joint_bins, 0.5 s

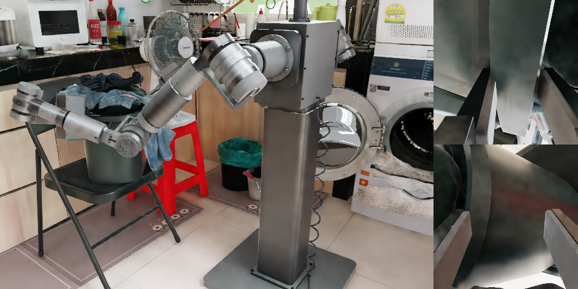R joints 149 -98 -108 -64 44 70 37, 628 65 693, 46 73 -51, 6 -60 -80, 38. L joints -133 -75 65 -68 -74 116 -25, 565 414 686, 15 -95 -29, 16 -26 95, 21. Camera -548 1217 1064, 55 -76 -34, -81 -59 0

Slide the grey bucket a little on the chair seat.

131 129 123 134 132 122 128 120 120 132 134 147 127 129 140 0
